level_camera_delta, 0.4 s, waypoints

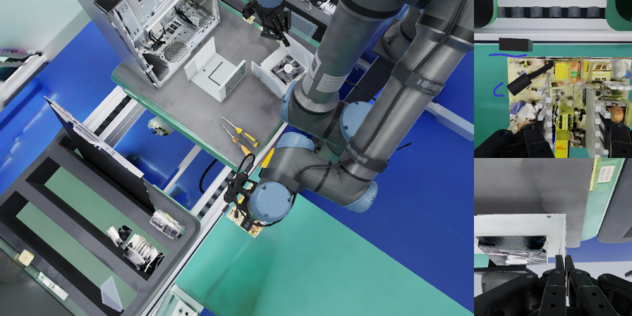R 162 887 620, 57 59 -57, 70 0 71, 3. L 45 886 67, -6 100 4, 57 0 82, 49. Camera 1044, -1 97 24, 100 1 0

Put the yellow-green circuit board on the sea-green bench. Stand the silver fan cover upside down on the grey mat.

R499511500500500500497 L531576460500500500460
